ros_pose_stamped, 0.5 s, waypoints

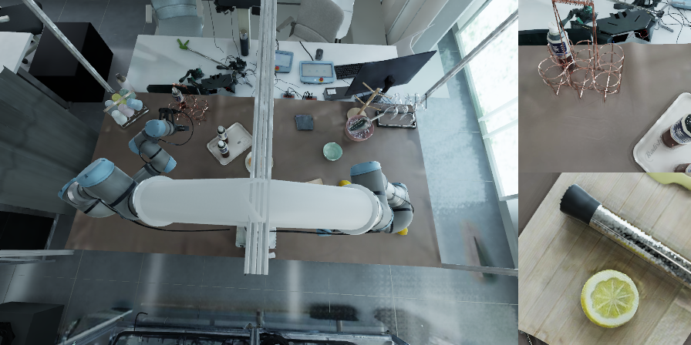R 113 -241 81, 0 0 -100, -62 -79 0, 88. L 498 465 386, 50 0 -87, -1 -100 0, 88. Camera -142 -11 1583, 31 0 -95, 4 -100 1
right_pose: {position: {x: 0.1125, y: -0.2409, z: 0.0814}, orientation: {x: 0.945, y: -0.327, z: 0.002, w: 0.000}}
right_gripper: {position: 0.0876}
left_pose: {position: {x: 0.4979, y: 0.4648, z: 0.3863}, orientation: {x: 0.967, y: -0.005, z: 0.256, w: 0.000}}
left_gripper: {position: 0.0876}

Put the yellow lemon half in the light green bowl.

right_pose: {position: {x: 0.1382, y: -0.2544, z: 0.0611}, orientation: {x: 0.945, y: -0.327, z: 0.001, w: 0.000}}
left_pose: {position: {x: 0.4980, y: 0.4649, z: 0.3863}, orientation: {x: 0.966, y: -0.005, z: 0.257, w: 0.001}}
left_gripper: {position: 0.0873}
